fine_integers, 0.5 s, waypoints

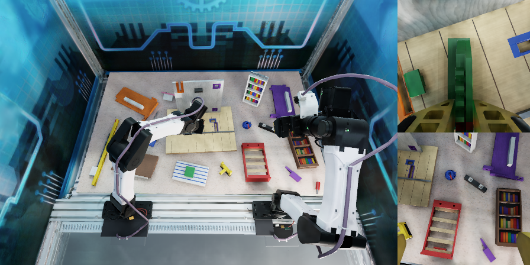R 221 -303 323, 58 11 -81, 18 -98 -1, 93. L 384 28 43, 49 -14 -86, -27 -96 0, 13. Camera -152 -7 942, 48 2 -88, 0 -100 -2
22131,-30341,32320,-29184,-2561,-9510,9300,38368,2826,4282,29350,-4103,8010,1264

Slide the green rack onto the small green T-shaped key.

22121,-30384,32271,-29217,-2614,-9713,9300,37161,4879,8071,29853,-2572,7840,0
